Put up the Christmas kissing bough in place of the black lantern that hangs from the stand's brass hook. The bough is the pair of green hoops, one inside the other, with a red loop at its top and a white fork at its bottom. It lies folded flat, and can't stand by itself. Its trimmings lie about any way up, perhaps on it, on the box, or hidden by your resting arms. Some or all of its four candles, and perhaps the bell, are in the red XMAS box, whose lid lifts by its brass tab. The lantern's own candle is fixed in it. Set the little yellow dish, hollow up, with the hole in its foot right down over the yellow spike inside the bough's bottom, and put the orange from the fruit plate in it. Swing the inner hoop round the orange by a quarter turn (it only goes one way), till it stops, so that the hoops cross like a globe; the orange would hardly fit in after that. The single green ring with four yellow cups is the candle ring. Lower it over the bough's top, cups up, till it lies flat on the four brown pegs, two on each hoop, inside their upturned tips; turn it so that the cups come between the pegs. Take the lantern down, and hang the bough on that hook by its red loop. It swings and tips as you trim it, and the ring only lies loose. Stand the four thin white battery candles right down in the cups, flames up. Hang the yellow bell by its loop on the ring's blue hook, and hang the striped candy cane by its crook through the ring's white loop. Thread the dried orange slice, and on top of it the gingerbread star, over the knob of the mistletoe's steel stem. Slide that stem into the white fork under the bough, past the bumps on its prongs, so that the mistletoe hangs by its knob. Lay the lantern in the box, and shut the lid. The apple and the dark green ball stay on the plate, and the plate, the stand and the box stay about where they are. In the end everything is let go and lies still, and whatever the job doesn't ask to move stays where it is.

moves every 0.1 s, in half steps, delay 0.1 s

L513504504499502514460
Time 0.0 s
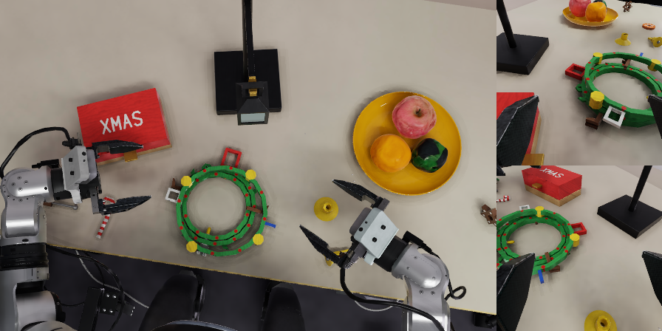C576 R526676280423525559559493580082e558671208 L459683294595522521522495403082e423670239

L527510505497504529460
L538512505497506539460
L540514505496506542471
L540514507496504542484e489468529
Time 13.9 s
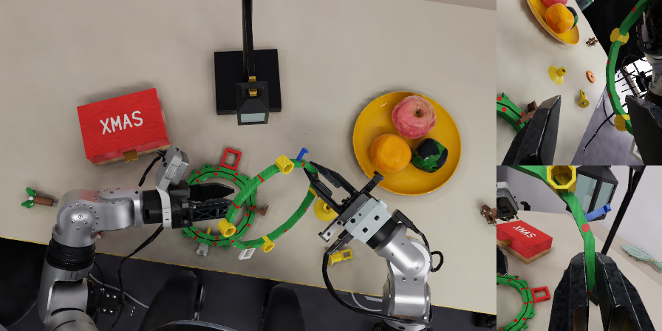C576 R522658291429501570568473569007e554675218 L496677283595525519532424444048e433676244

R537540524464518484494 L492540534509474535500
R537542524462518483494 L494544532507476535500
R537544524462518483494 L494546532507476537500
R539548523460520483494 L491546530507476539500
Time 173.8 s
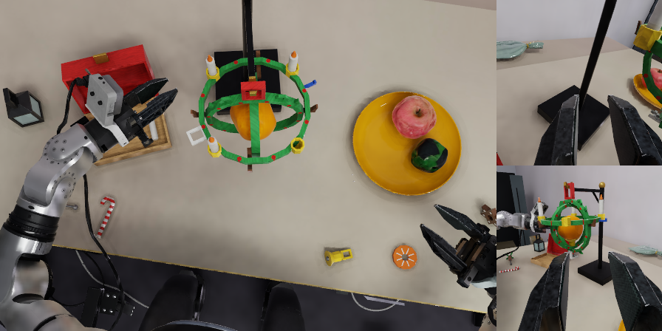C576 R559653273424475560561500579030e565662209 L471666323573514567568476431022e422660250

L469552500466472517500
L467558496466472517500
L464562495466472517500
L466564494466472517500
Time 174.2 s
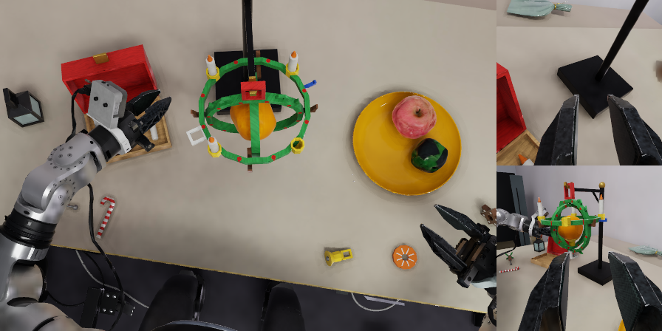C576 R559653273424475560561500579030e565662209 L465678322557537573582471451022e421660249

L470560493466474517500e509510506
L473554495466474517500e514510512
L481530497478482510500
L479522498478480510500
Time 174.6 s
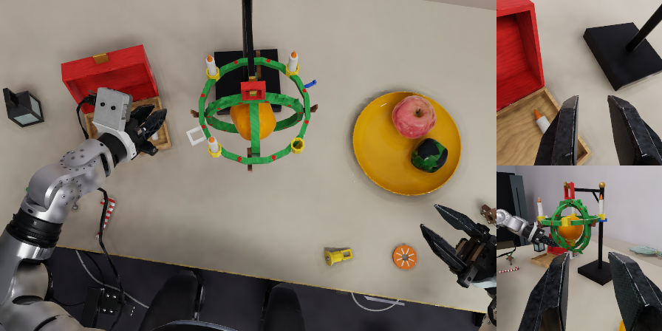C576 R559653273424475560561500579030e565662209 L462686321545553572589472465022e423661251

L481524497472478513500
L483524497468474514500
L482528493464474515500
L482528491462474515500
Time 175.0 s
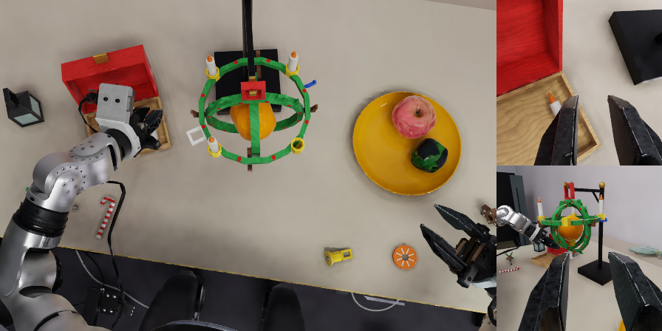C576 R559653273424475560561500579030e565662209 L460689321529567568595476482022e426661255

L482524491463474517500
L488518490474482511500
L490518490474482511500e535510522
L488514492472478513500e546508528
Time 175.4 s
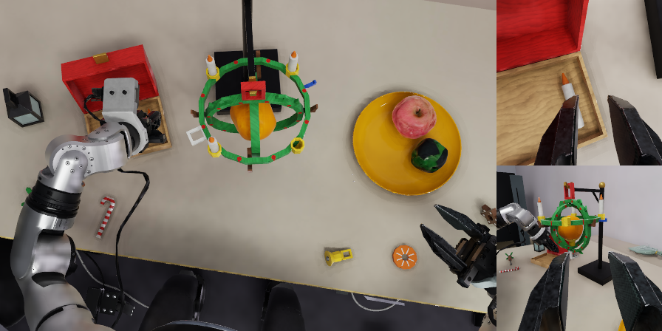C576 R559653273424475560561500579030e565662209 L458692320514580558599484499022e432660261

L491508494468476514500
L480508494466472517500
L488510490465474517500
L492514487463474517500
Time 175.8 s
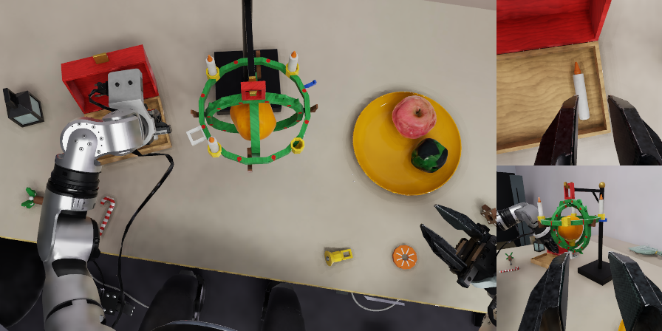C576 R559653273424475560561500579030e565662209 L457693320499590543599494515022e440659266

L492510489476482511500
L495508493487492505500
L495502497
hold
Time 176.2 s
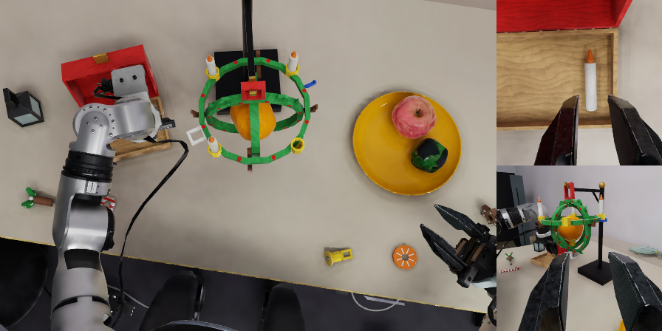C576 R559653273424475560561500579030e565662209 L456695318491594532597501524022e444656269

L502496502
L502496502
L502496502
hold
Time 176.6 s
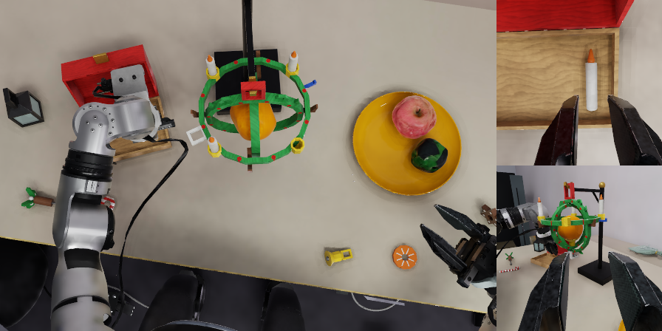C576 R559653273424475560561500579030e565662209 L456694319491594532597501523022e444656269

hold
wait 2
L497516507500498500500
L498530511
L492534514501494504500
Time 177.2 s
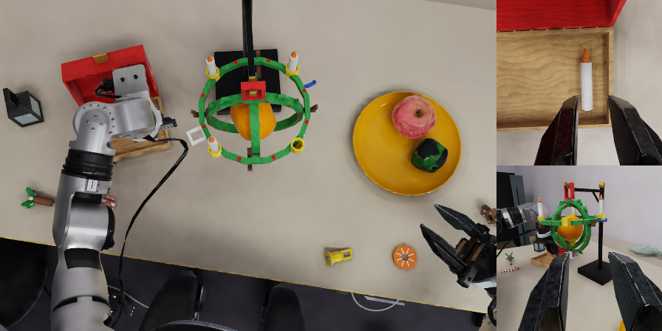C576 R559653273424475560561500579030e565662209 L457696319493594532597499523022e444656269

L494532511
L496526511
L496522509
L495518507e515502503
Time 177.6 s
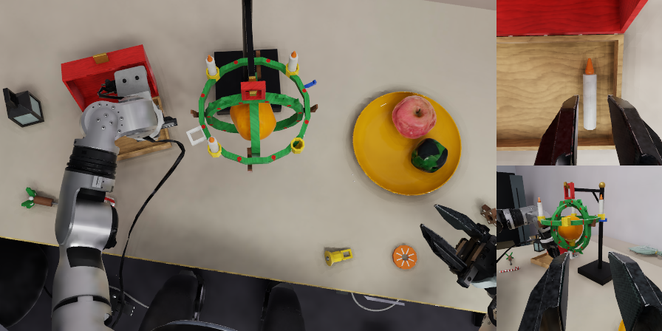C576 R559653273424475560561500579030e565662209 L456701321492594532597500525022e446655270

L497518505
L499516504
L493516505
L497512507
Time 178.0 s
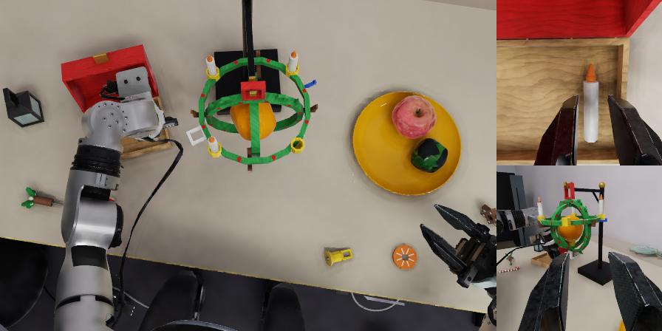C576 R559653273424475560561500579030e565662209 L456703322492594532597500525022e447655270

L496508503500498502479
L498504502500498502479
L500504500500500502491
L500504500500500502491
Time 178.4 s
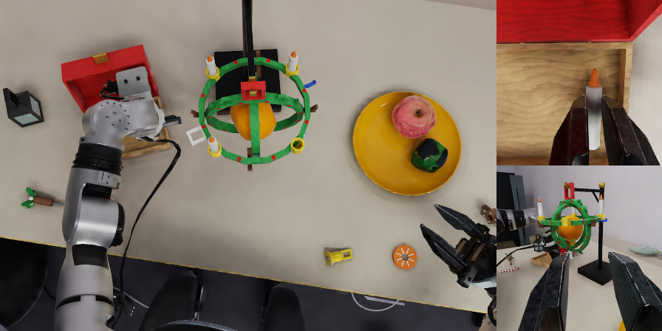C576 R559653273424475560561500579030e565662209 L456704322492594532597500526010e448655271

L500502500500500502491
hold
hold
hold
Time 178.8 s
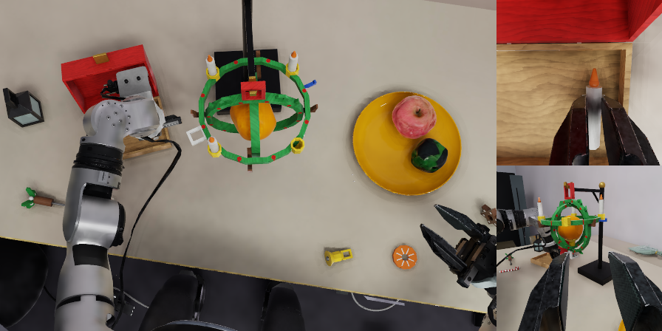C576 R559653273424475560561500579030e565662209 L455704322490594532597501526010e447655270

hold
L498474498
L496446499502502500491
L490440500516510499491
L481444506533516500491
L477452506543520502491
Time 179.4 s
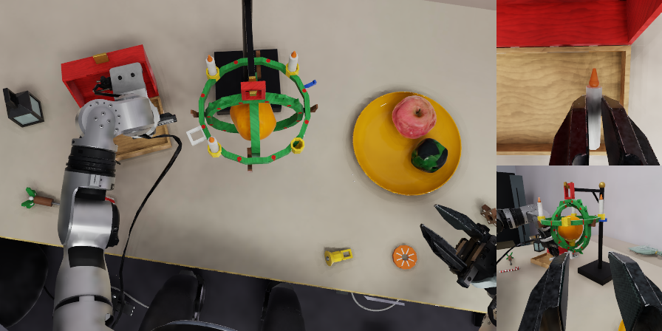C576 R559653273424475560561500579030e565662209 L452697322490590541598501522010e442658267

L478448510547520501491
L486446513547520501491
L489444516549516503491e467524464
L493438516549514503491e473522464
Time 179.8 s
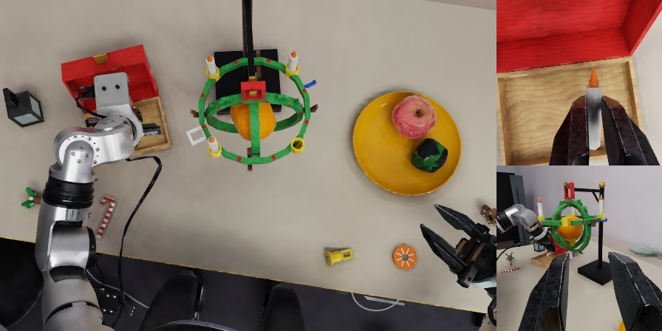C576 R559653273424475560561500579030e565662209 L449691323495577564600498510010e434664260

L494432513549514503491
L505416507549516499491
L515406503546518495491
L528396495543518490491
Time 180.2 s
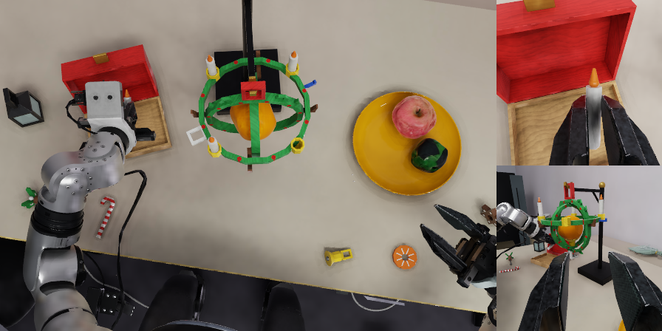C576 R559653273424475560561500579030e565662209 L451681323503559580600496499010e431666255

L532394488539518489491
L543394478536518487491
L546396473534518485491
L553398468534516485491
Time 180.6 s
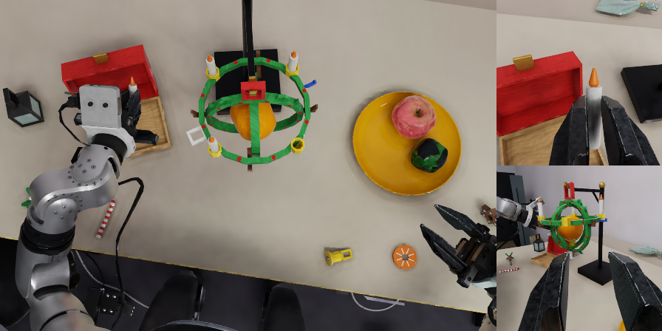C576 R559653273424475560561500579030e565662209 L458663321516539590599491486010e429666254

L556398465534516485491
L564400459538516485491
L566404459540514484491
L571410456542510486491
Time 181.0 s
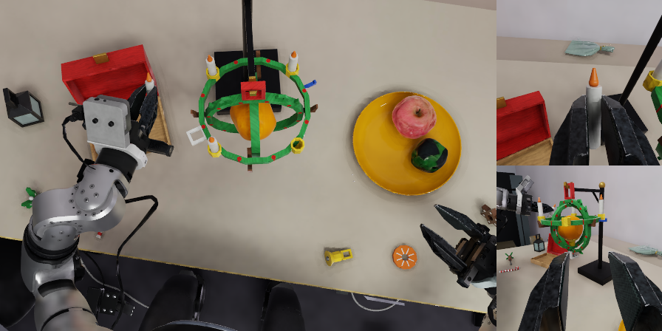C576 R559653273424475560561500579030e565662209 L472643313530512595595486472010e434666258

L573416456543506490491
L573430458543502492491
L574440460541500492491
L569456465536494495491
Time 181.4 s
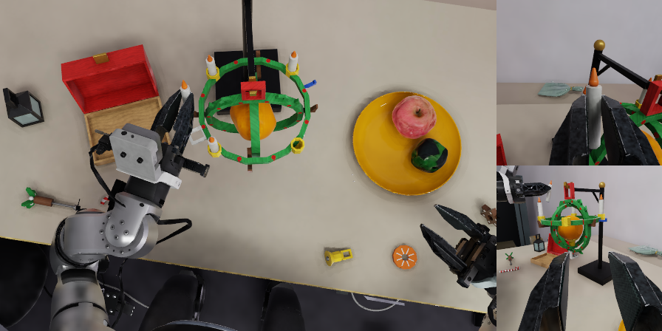C576 R559653273424475560561500579030e565662209 L485631306534488593593488464010e442667261

L567468469532492498491
L547482481522492500491
L550492482520488500491
L560498483518486499491
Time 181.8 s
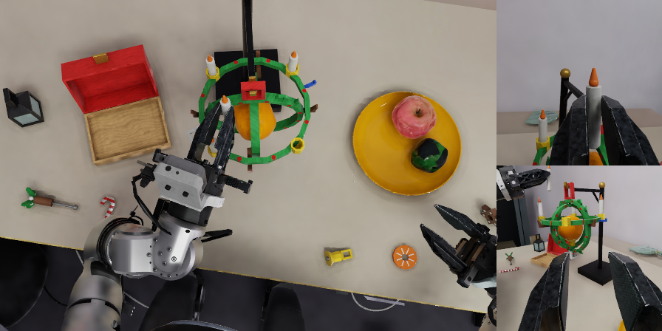C576 R559653273424475560561500579030e565662209 L496626301531473591593492465010e453668263

L546502487514488499491
L545514491511482502491
L546520493507480503491
L546520493507482503491
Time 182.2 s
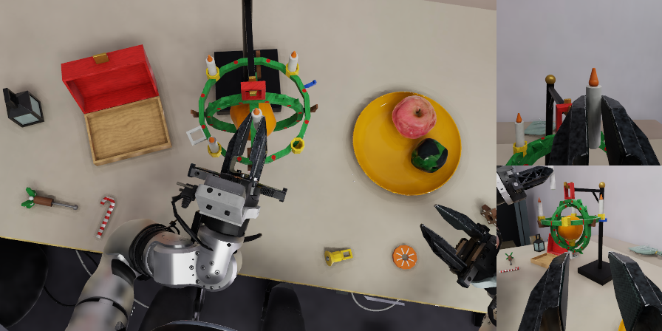C576 R559653273424475560561500579030e565662209 L506628298525466591596493471010e461669262

L534522498505482505491
L527524501501484504491e538516475
L525522501499484504491e539518470
L517518503501484504491
